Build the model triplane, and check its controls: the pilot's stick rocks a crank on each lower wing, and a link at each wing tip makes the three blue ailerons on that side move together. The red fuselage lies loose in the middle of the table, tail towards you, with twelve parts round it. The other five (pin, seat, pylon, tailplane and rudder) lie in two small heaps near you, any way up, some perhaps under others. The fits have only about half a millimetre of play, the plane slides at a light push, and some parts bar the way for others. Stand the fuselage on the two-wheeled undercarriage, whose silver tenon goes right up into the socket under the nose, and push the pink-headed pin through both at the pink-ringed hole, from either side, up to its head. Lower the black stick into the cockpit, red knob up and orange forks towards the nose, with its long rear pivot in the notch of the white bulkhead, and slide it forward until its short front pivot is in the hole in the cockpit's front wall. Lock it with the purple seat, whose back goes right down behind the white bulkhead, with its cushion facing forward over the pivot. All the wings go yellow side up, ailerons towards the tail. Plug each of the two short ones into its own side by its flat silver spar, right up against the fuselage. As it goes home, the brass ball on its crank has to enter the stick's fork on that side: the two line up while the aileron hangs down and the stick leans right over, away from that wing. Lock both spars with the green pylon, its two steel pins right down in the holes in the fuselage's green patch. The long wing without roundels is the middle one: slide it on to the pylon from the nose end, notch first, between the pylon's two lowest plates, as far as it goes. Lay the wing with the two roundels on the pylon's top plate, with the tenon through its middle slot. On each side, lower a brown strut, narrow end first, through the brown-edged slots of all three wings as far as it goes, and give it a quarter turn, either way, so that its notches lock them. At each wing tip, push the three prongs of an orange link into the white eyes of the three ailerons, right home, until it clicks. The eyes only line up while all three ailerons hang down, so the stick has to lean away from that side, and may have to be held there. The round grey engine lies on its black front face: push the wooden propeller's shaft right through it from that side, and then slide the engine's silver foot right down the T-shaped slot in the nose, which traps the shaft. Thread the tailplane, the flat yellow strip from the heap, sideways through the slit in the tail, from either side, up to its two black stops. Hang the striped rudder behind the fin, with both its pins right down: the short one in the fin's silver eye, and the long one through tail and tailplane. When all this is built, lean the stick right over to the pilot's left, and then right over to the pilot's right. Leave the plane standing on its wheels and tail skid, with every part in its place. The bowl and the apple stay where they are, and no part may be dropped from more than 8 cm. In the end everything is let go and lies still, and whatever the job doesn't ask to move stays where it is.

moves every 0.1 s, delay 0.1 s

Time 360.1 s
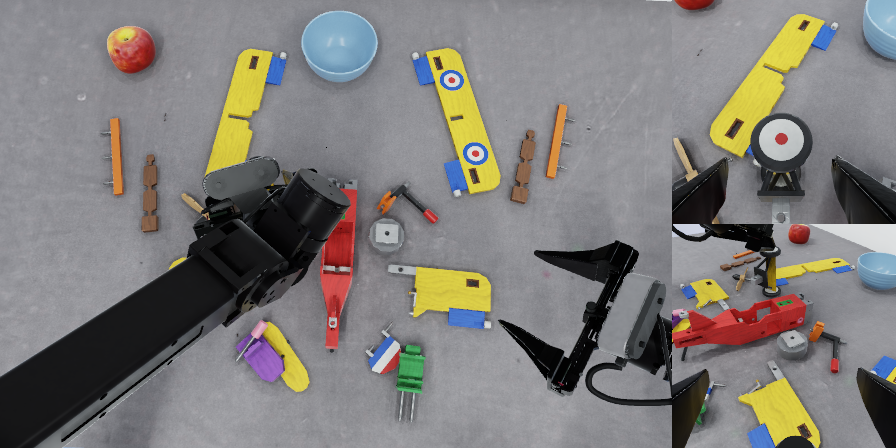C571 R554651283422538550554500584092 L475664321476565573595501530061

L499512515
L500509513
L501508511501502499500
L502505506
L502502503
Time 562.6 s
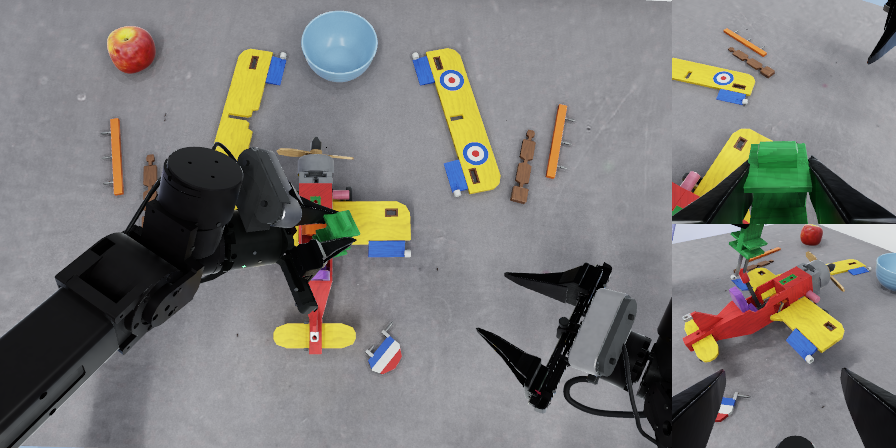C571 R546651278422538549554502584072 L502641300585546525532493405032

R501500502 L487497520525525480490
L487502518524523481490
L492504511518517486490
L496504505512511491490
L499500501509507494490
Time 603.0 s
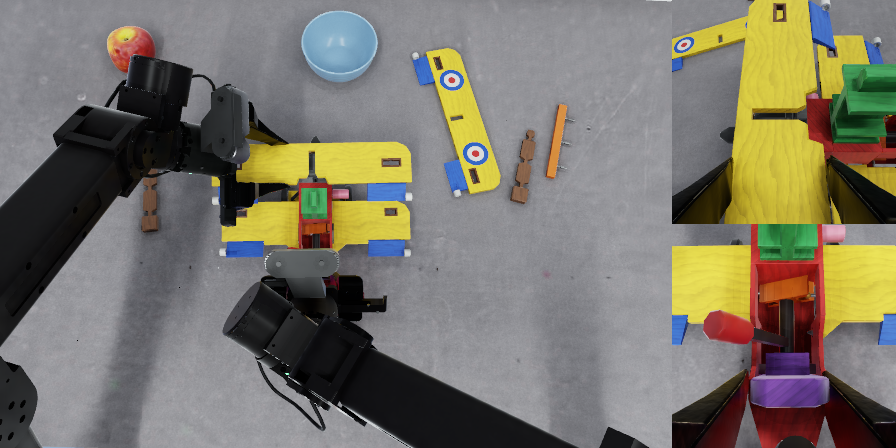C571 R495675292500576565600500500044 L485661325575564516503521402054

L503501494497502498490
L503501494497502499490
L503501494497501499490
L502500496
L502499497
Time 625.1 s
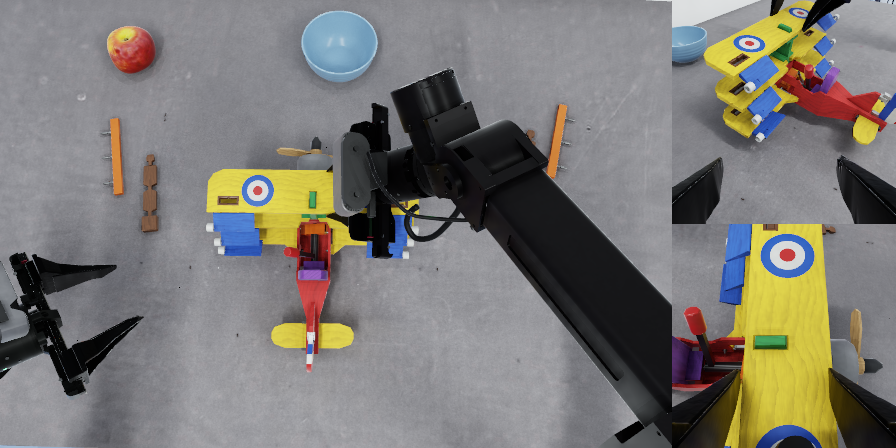C571 R499655313435575515501482598054 L442651281579538548552500415067

R500503501
R501502501
R500501501
hold
hold
hold
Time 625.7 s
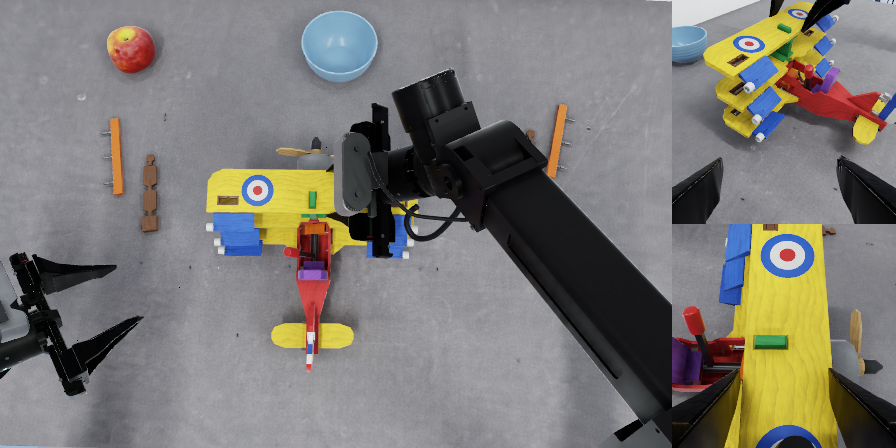C571 R499655313435575514501482598054 L442651281579538548552500415067

hold
L499508504505504509500
L497515508510507518500
L496520512515510526500
L495521515518512530500
L494522516518515532500
L494522516518516532500
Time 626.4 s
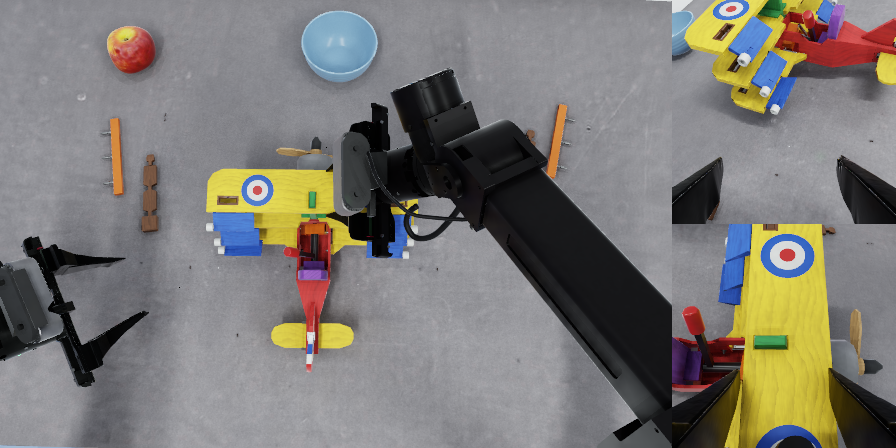C571 R499655313435575514501482598054 L441660286568557546531535412067

L494521516518517532472
L493520516517517532472
L492519517517518532484
L493518517516519532500
L493517518515520532500
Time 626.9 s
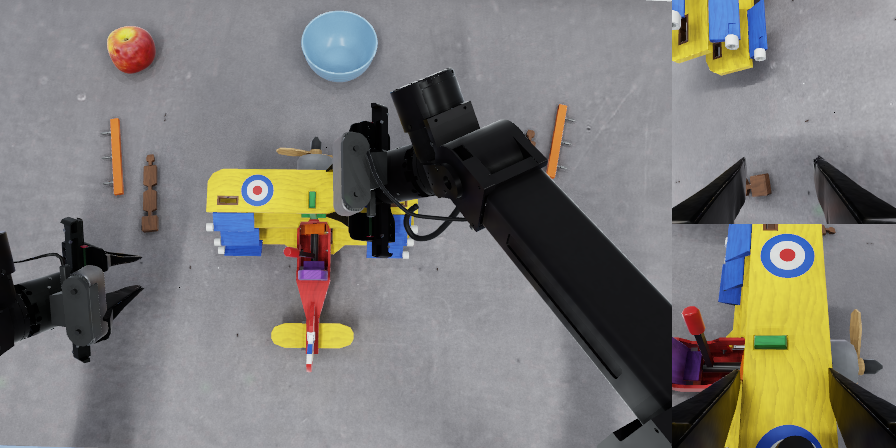C571 R499655313435575514501482598054 L438670292547574547481561423040

L493516518515520532500
L493515517514519531500
L493514516512519530500
L494513515510518529500
L494512514509517527500
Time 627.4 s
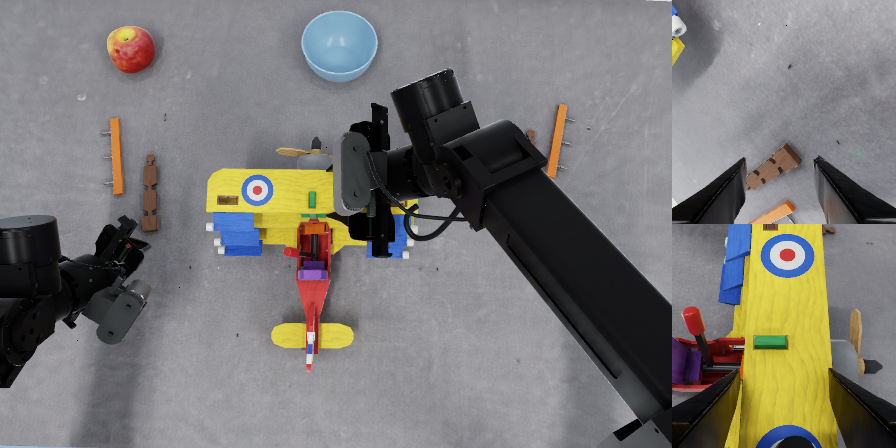C571 R499655313435575514501482598054 L435677300524582552432552448040

L495510513508516525500
L495510512507515524500
L496509511506514523500
L496508510505513523500
L496507510505512521500
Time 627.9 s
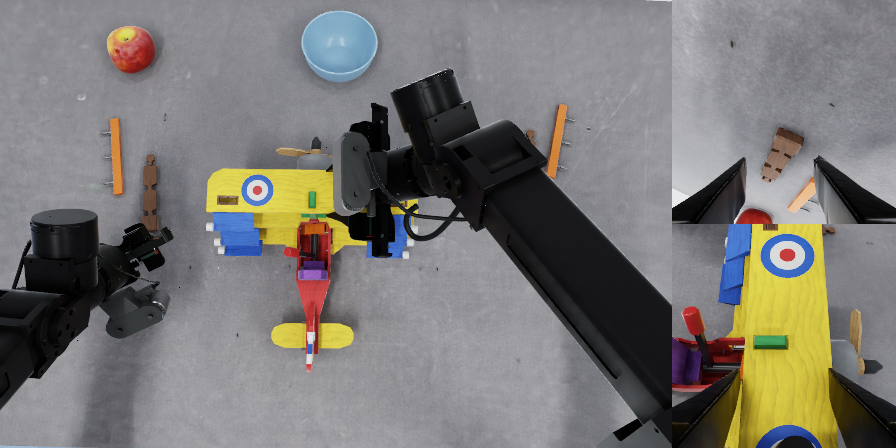C571 R499655313435575514501482598054 L434681305506582557408526472040

L496506509504511520500
L497505508503509517500
L498504506502508514500
L498503504502505510500
L498502503501504508500
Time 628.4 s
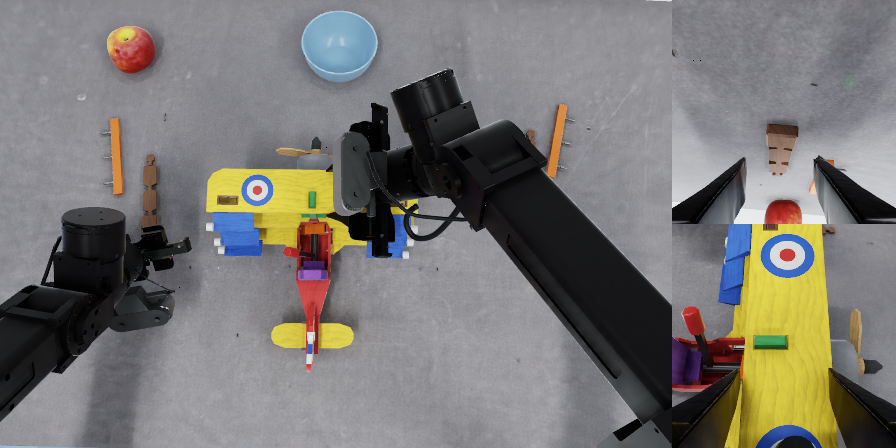C571 R499655313435575514501482598054 L433683308495579561401505486040

L499502502501502505500
L499502502500502504500
hold
hold
hold
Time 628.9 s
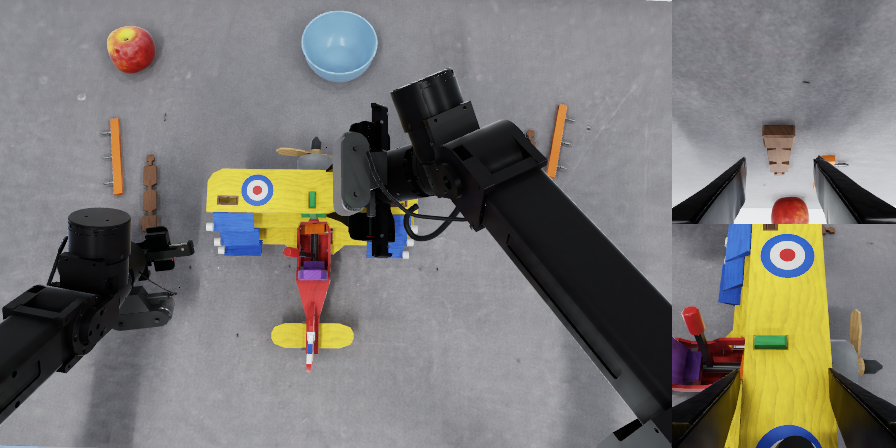C571 R499655313435575514501482598054 L432683309493578562401500489040

hold
hold
hold
hold
L500506505
L499513510
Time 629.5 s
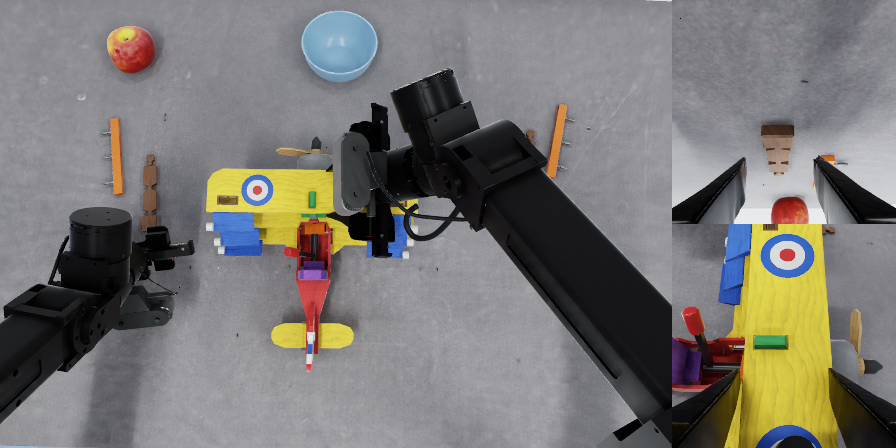C571 R499655313435575514501482598054 L432684310492579561401499489040

L498515512
L498513513
L499510512
L499509509
L499504505
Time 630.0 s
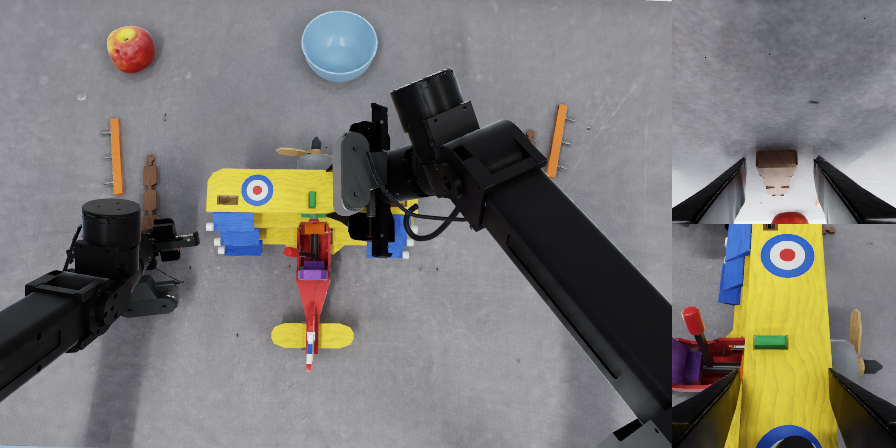C571 R499655313435575514501482598054 L432690315492578562401499488040

L499502502
L500502499500500499471
L500502498500500499471
L500502498500500499484
L499502498499500499490
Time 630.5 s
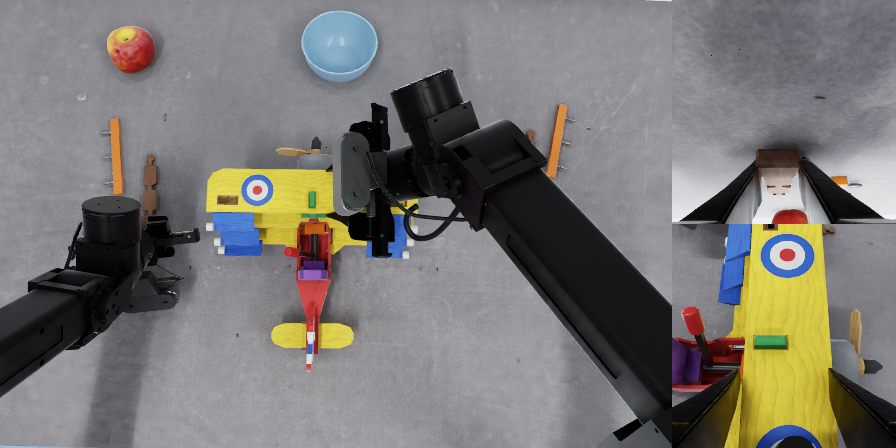C571 R499655313435575514501482598054 L432690316492578563401499488023

L499502498499500499490
L499502498499500500490
L500493498
L500484498
L500473501
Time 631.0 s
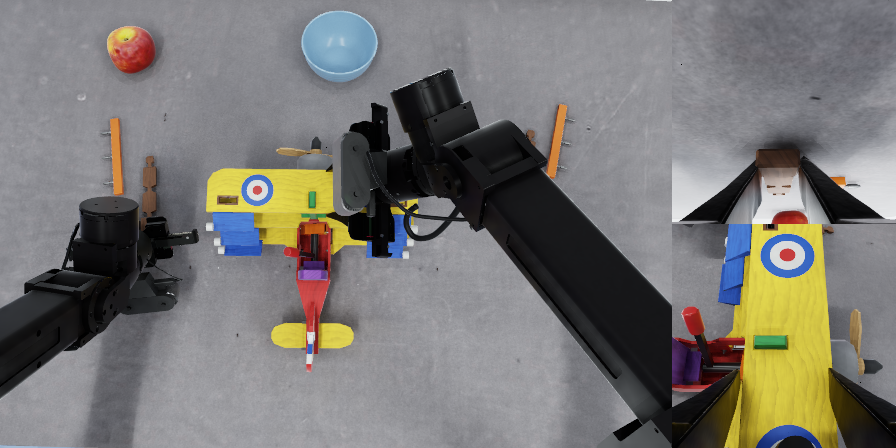C571 R499655313435575514501482598054 L431688315493579561401500489023

L501466503
L501478501
L501492499
hold
L501498501
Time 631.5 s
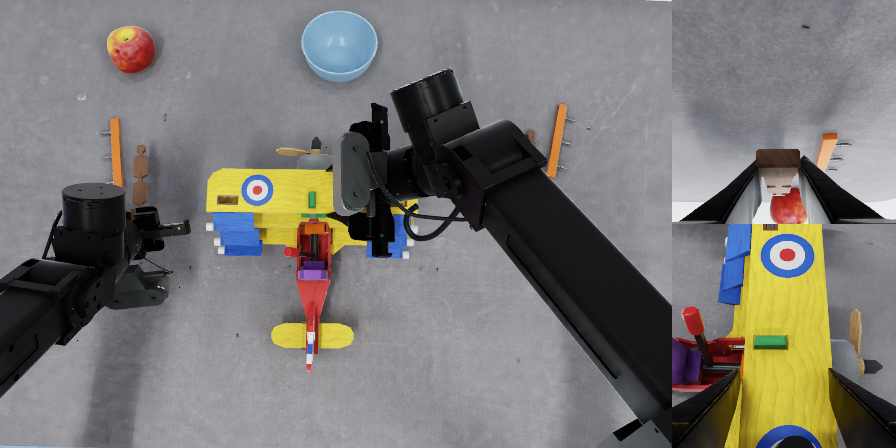C571 R499655313435575514501482598054 L431680315493579561401499489023

L501497502
L501497502
L501498502
L501498502
L500498502
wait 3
L500493495502494495490
L499487489503488491490
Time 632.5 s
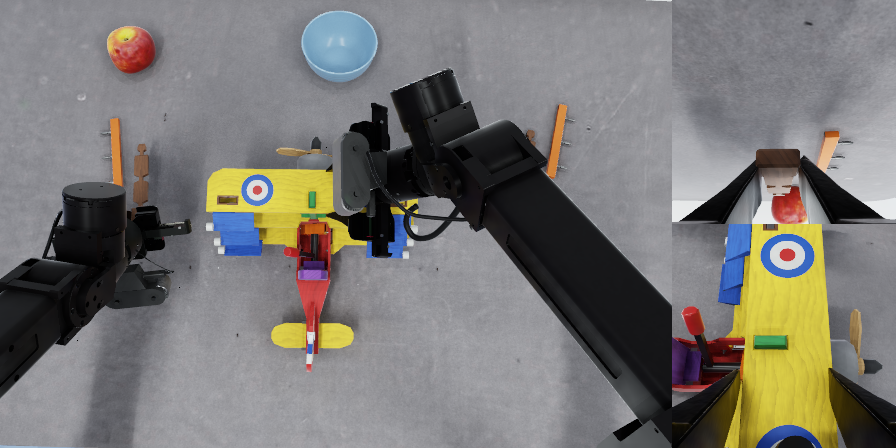C571 R499655313435575514501482598054 L432679315493578563401501487023

L500485485502485488490
L500487484501484487490
L501487485502483486490
L501487486502483486490
L503486486503482485490
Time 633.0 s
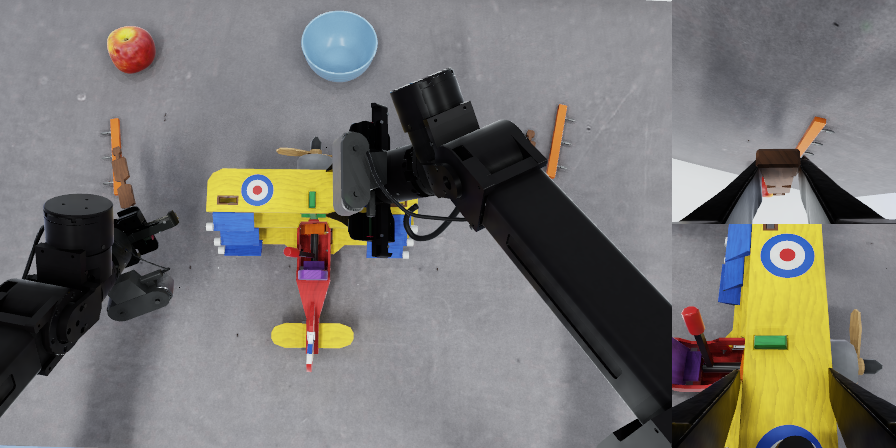C571 R499655313435575514501482598054 L432670309493575566409522465023

L504485487503481484490
L506482487504479481490
L507479487505476478490
L509475488506473474490
L511474489506472472490
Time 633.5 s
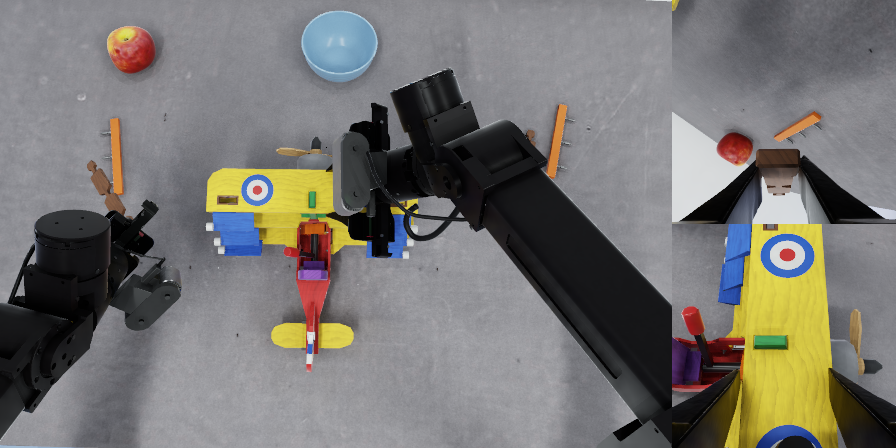C571 R499655313435575514501482598054 L435660304493572569437550441022

L513474491507472471490
L513475492507472470490
L514475493507472469490
L515475494507472469490
L515476495507473468490
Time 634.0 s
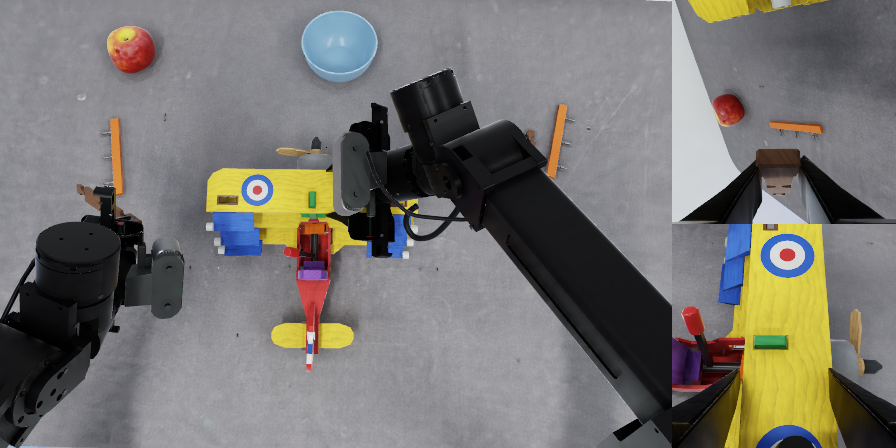C571 R499655313435575514501482598054 L442648300494566575493574433023

L515475495507474467490
L516475496507474467490
L517475497507475466490
L517477499507475466490
L518478500506476466490
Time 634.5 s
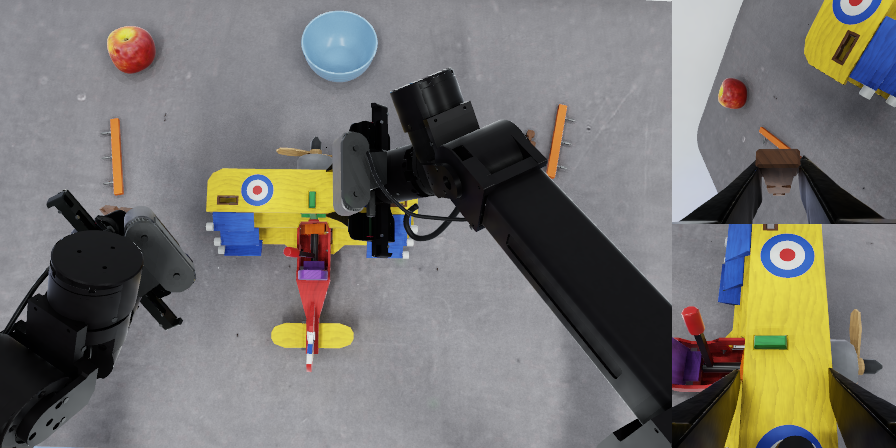C571 R499655313435575514501482598054 L450636298497560580553568450023

L519478502506477466490
L520480504506477466490
L519482506505479468490
L518484507505481470490
L516486507504484474490
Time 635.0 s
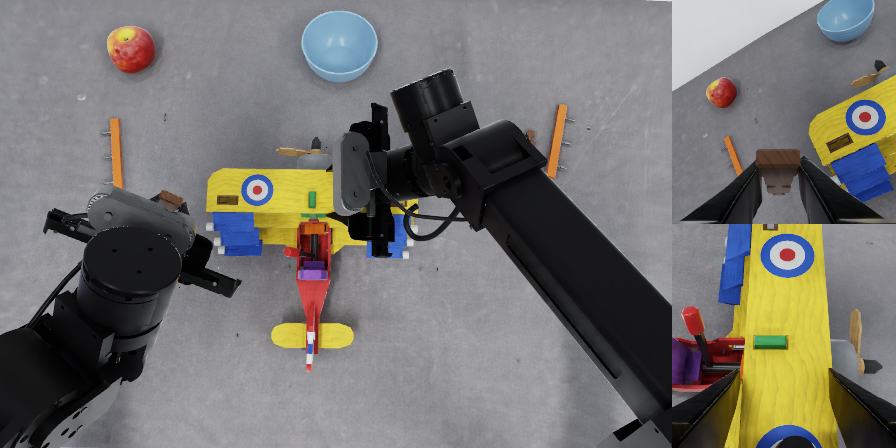C571 R499655313435575514501482598054 L460627300499555583591534478023

L515488508504486477490
L513490509504488479490
L513491509504489481490
L510497508503492486490
L506503506502494490490
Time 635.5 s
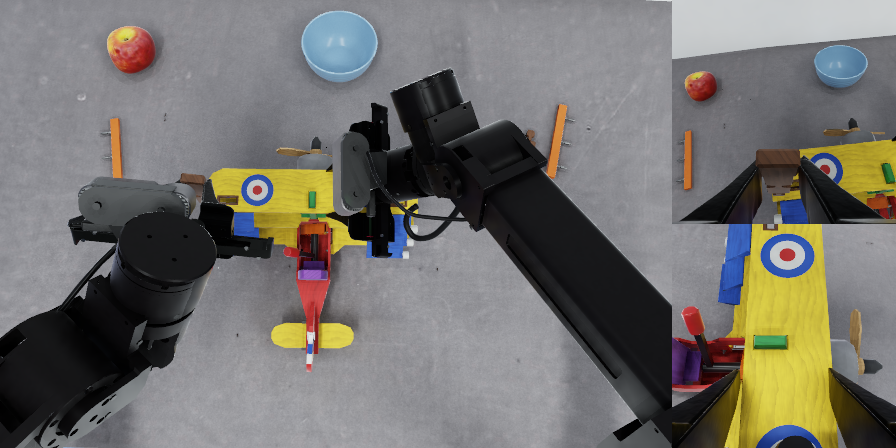C571 R499655313435575514501482598054 L467624304501552585600506495023

L503504505502496494490
L502504504502497496490
L501501503501498498490
L500500502
hold
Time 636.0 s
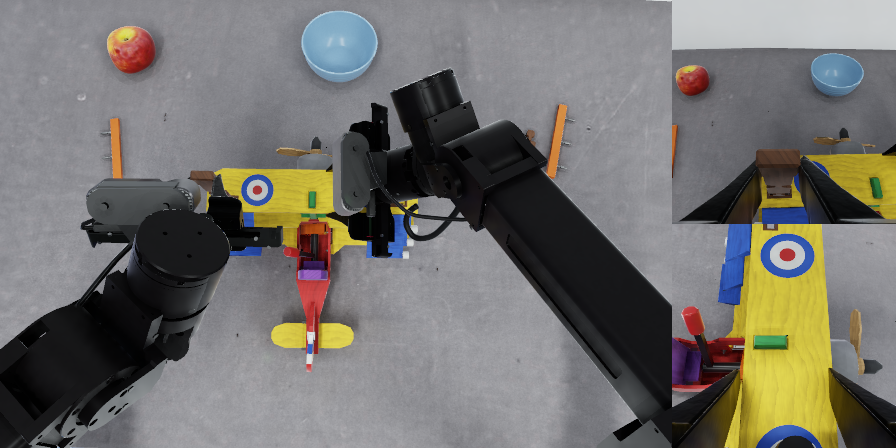C571 R499655313435575514501482598054 L468627305501551586600501498023

hold
hold
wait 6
L500501500
L500502500501500499490
L500503500
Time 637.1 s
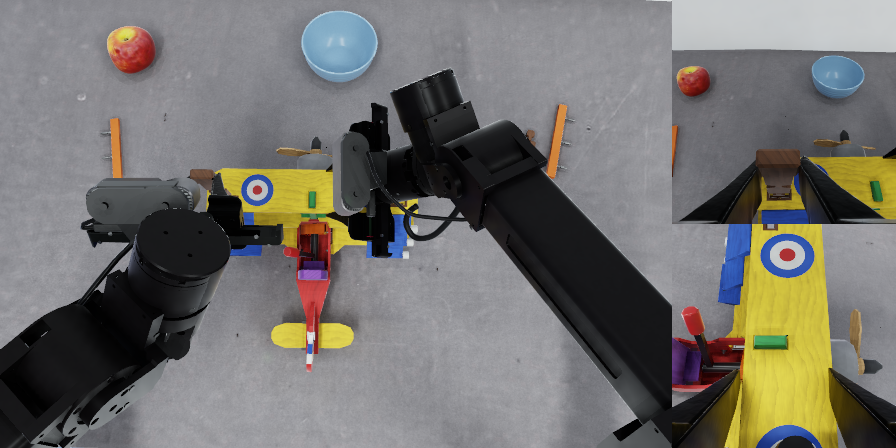C571 R499655313435575514501482598054 L468626305501550586600500499023

L499504500
L499503500
L500503500
L500504500
L500505500
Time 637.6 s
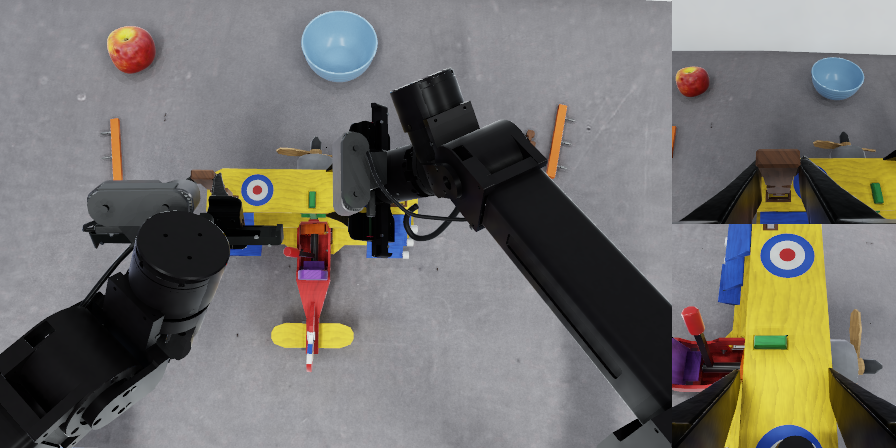C571 R499655313435575514501482598054 L468627306501550587600500499023

L500505500
L500504500
L500503500
L500503499
L500503499
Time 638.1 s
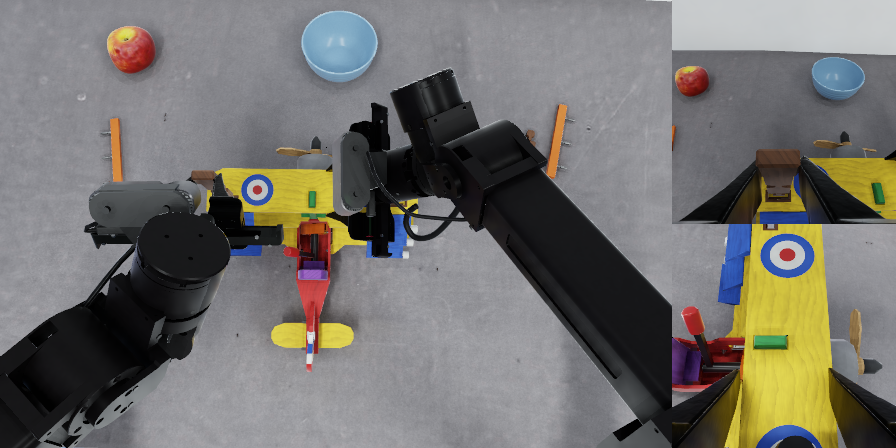C571 R499655313436575515501482598054 L468628306501549587600500499023

L500503499
L500503500
L500503500
L500502499
L501502499
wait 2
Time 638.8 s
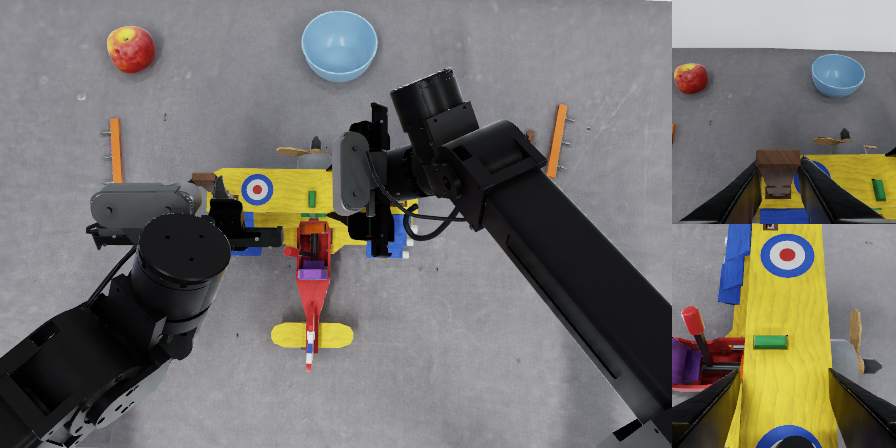C571 R499655313436575515501482598054 L468629306501550586600500499023

hold
L500503500
L500507501
L500511502
L500512502
L501512502
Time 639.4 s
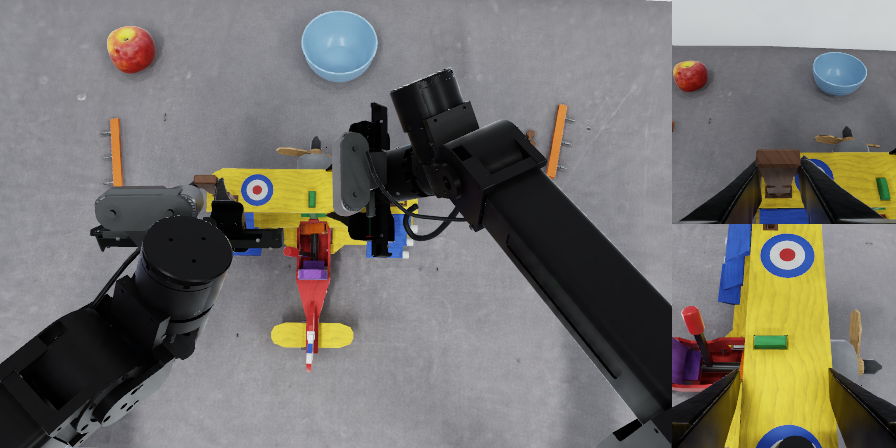C571 R499655313436575515501481598054 L467632306501550587600500499023

L501512502
L501509502
L501508502
L501507501
L501506501
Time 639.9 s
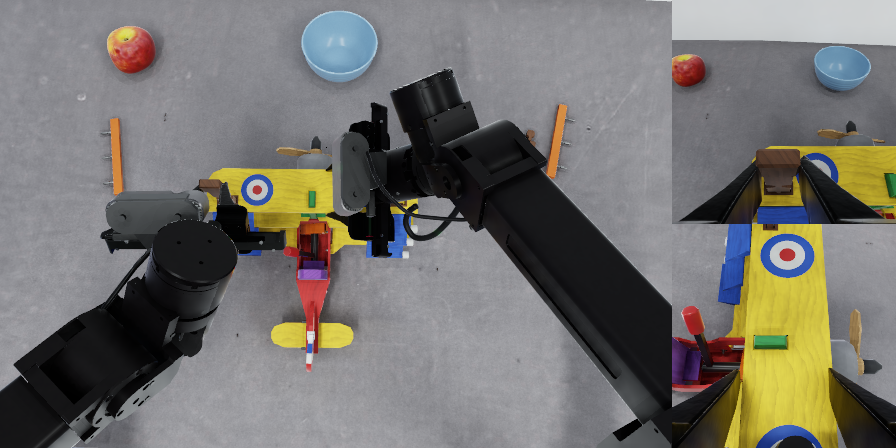C571 R499655313436575515501481598054 L467636307501550587600499499023

L501504501
L501504500
L500504500
L500503500
L501503500
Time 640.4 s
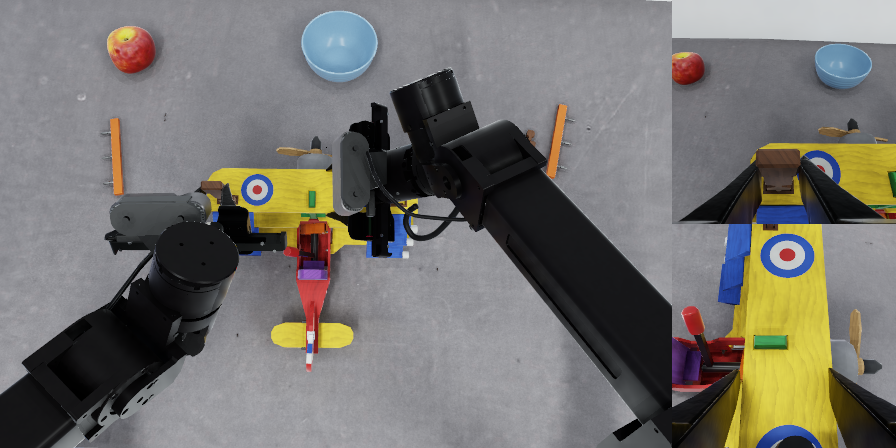C571 R499655313436575515501482598054 L467638307501550587600499499023

L501503500
L501504500
L501504500
L501503500
L500502500
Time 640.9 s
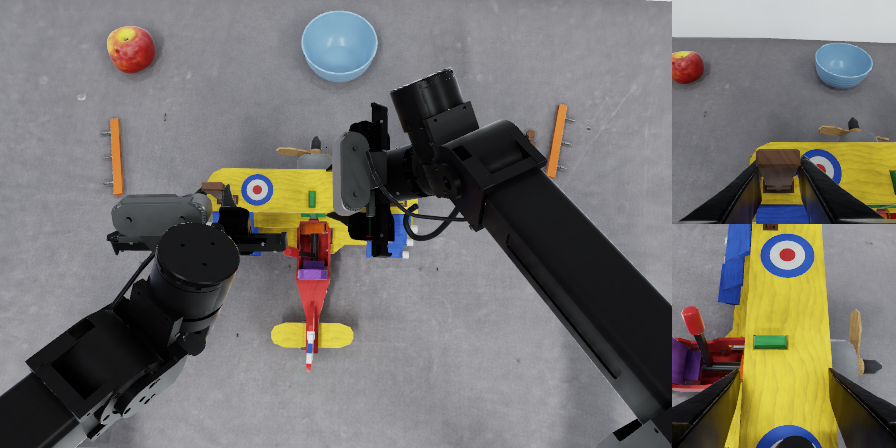C571 R499655313436575515501482598054 L467639307501550587600499500023

hold
hold
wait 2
L500504501
L500507502
L500510502
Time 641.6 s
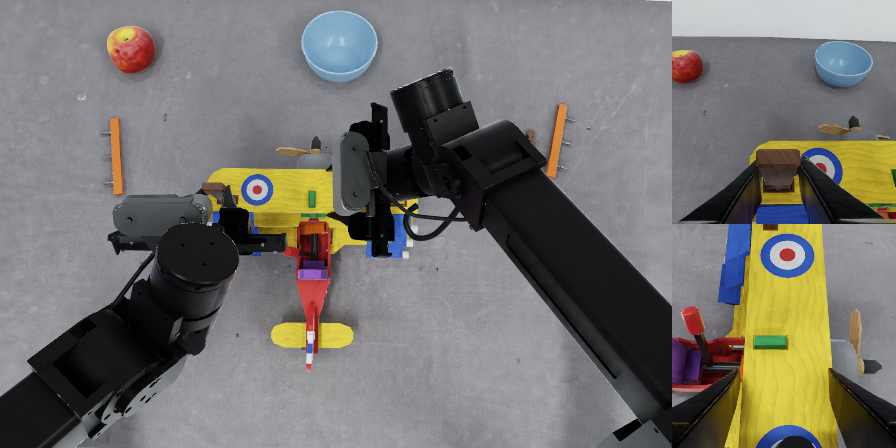C571 R499655313436575515501482598054 L467640308501550587600500499023

L500511502499500501490
L500513503
L500513503
L500509502
L500507501
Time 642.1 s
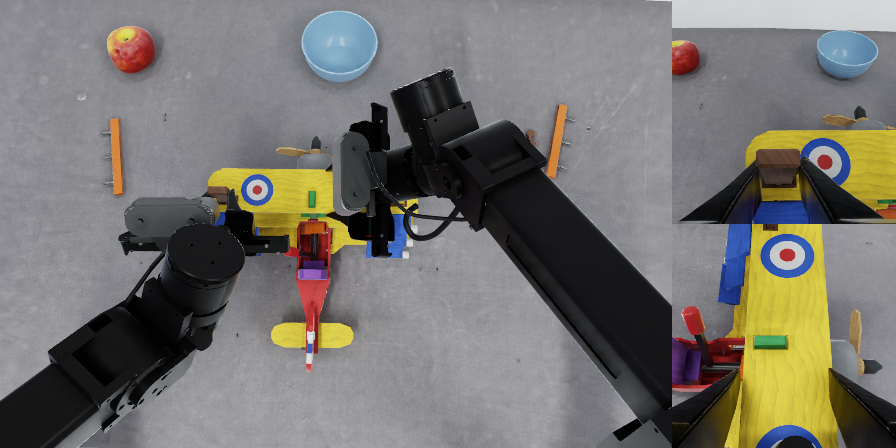C571 R499655313435575515501482598054 L467646309501551586600500499023

L500507501
L500506501
L500505501
L500504501
L500504501
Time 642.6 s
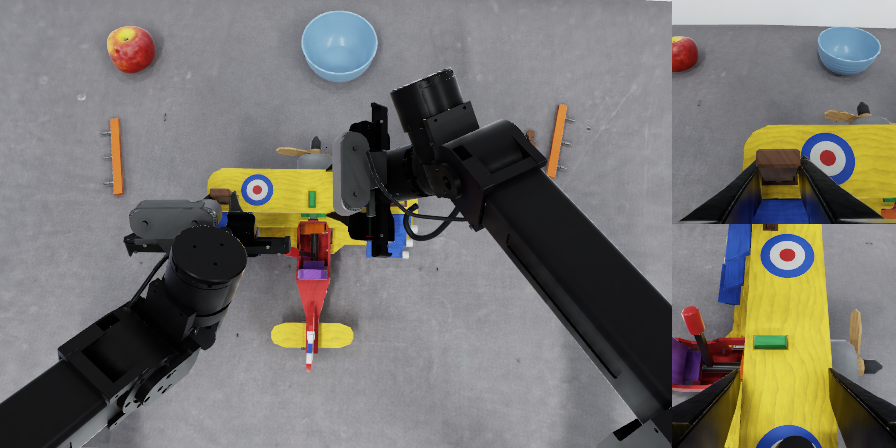C571 R499655313435575515501482598054 L467648309501551586600500499023

L500503500
L500502500
L500502500
L500503500
L500504500
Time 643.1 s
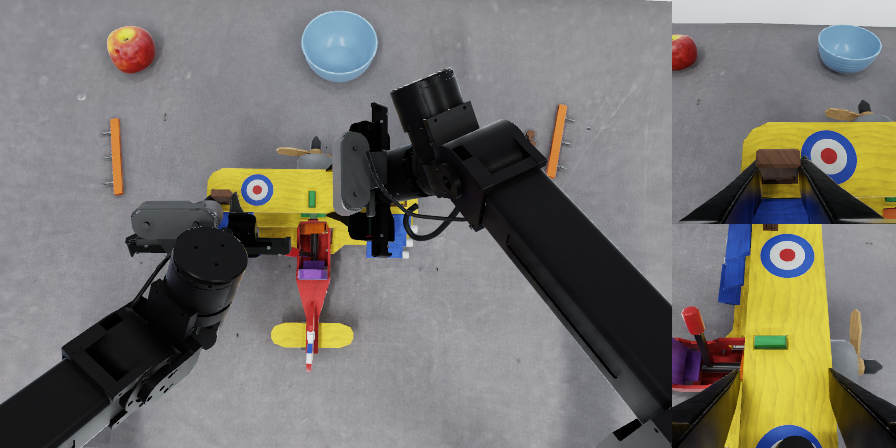C571 R499655313435575515501482598054 L468649309501551586600500499023

L500503500
hold
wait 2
L499503500
L500506501
L500508501
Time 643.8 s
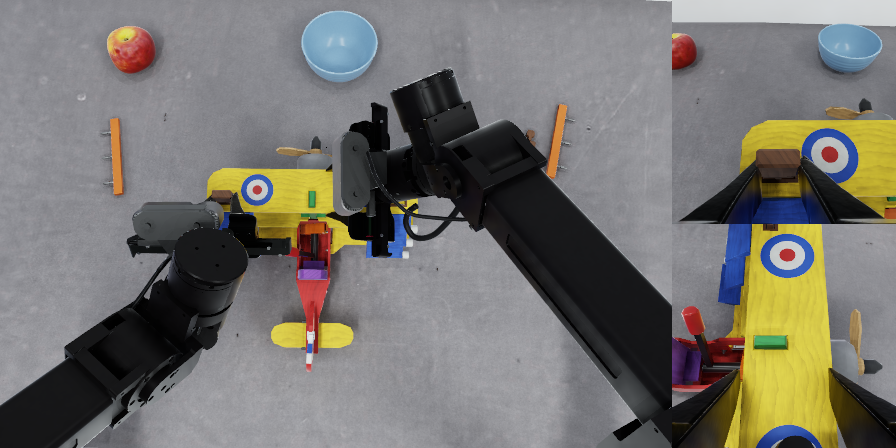C571 R499655313435575515501482598054 L468650310501551586600500499023

L500508501
L500507501
L500507501
L500504501
hold
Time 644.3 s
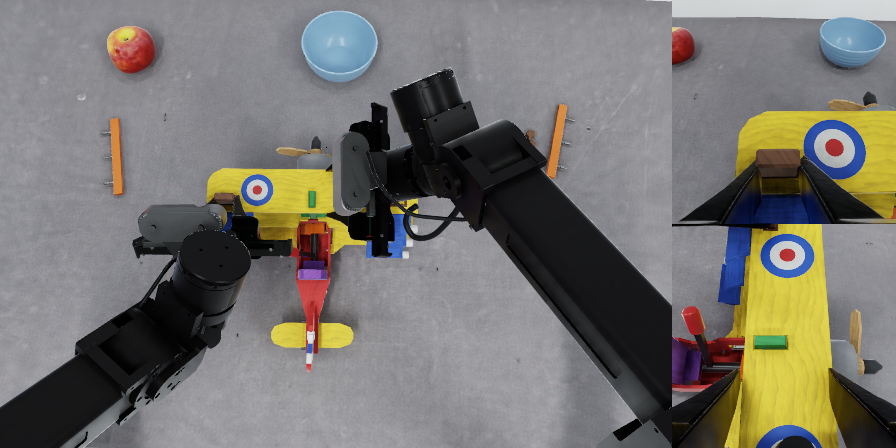C571 R499655313435575515501482598054 L468653310501551586600500499023

hold
hold
L500501500500505501490
L500500500500511502490
L500500500500515503490
L501500500500517503490
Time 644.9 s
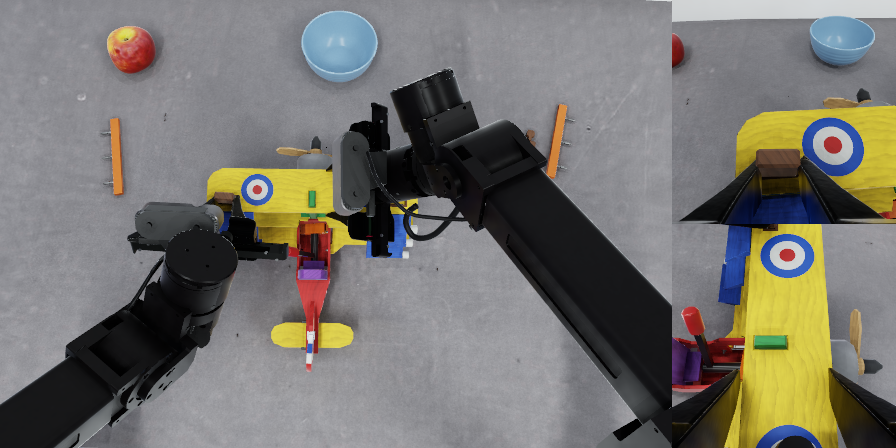C571 R499655313435575515501482598054 L467653310509551586599502488023

L501500500500517503490
L501500500500517504490
L501500500500517504490
L501500500500517504490
L501500499500516503490
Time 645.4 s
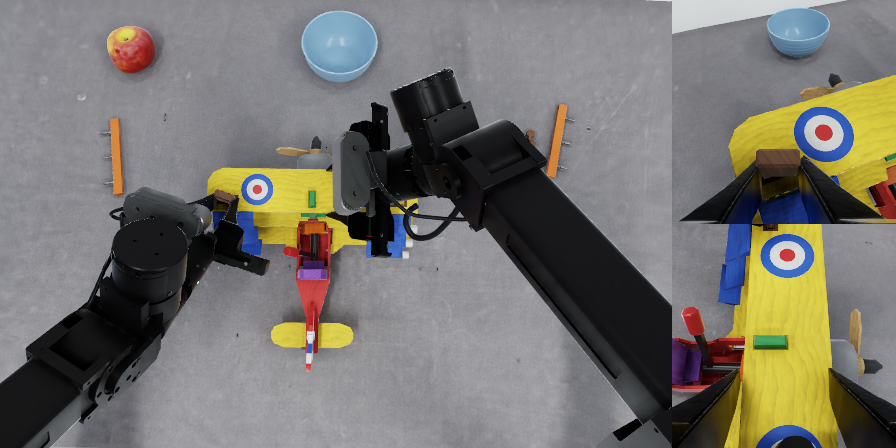C571 R499655313435575515501482598054 L468653310529552580592506462023

L501500499500516503490
L501500499500517504490
L500500499500517504490
L501500499500516504490
L501500499500516504490
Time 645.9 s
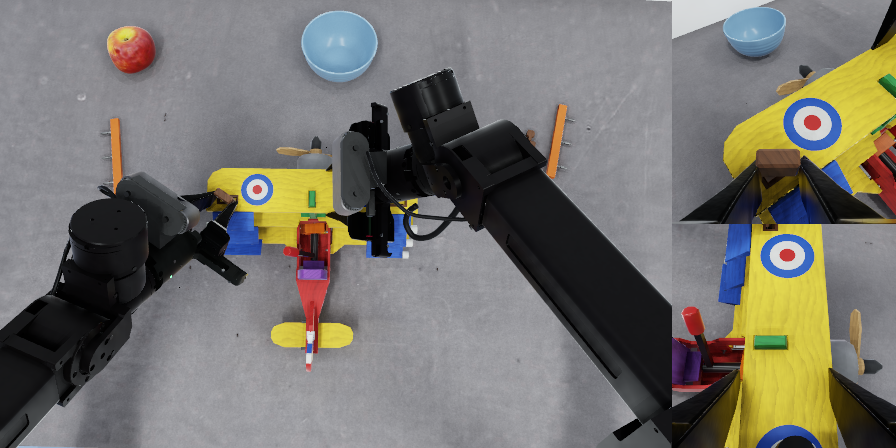C571 R499655313435575515501482598054 L467653310546553571579511440023

L501500499500517504490
L501500499500517503490
L501500499500517503490
L501500499501517503490
L501500499501517504490
